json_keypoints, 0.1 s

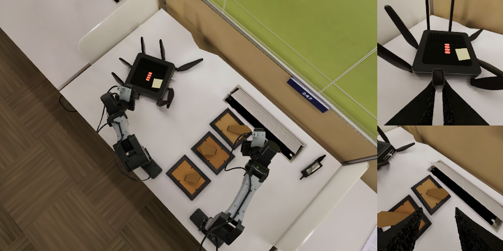R 420 -73 196, 50 52 -69, 70 -71 -3, 61. L 190 515 107, 75 36 -55, 44 -90 2, 14. Camera 38 -50 1384, 18 18 -97, 71 -70 0
{"right": {"points": [360.7, -136.2, 278.7, 391.7, -44.5, 196.9, 449.0, -102.1, 194.4]}, "left": {"points": [99.3, 472.2, 173.4, 197.2, 499.8, 107.6, 182.4, 530.0, 106.9]}}

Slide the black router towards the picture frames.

{"right": {"points": [343.5, -119.4, 308.8, 379.8, -30.4, 226.5, 433.8, -89.7, 225.3]}, "left": {"points": [104.7, 408.7, 178.1, 194.9, 453.7, 112.1, 183.7, 470.2, 111.1]}}
